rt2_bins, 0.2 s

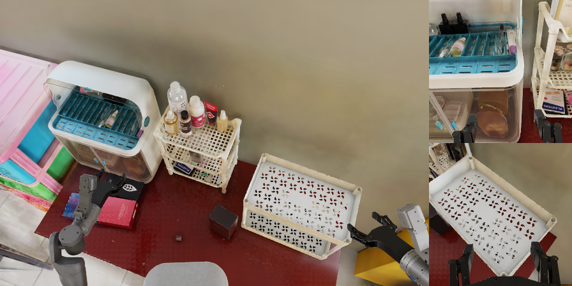R 257 -431 470, 75 33 -57, 39 -92 -2, 72. L 479 311 312, 93 -23 -27, -24 -97 -1, 72. Camera 34 -49 1290, 50 1 -87, -1 -100 -2

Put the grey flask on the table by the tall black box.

0 128 128 128 128 128 128 0 137 86 116 128 128 121 0
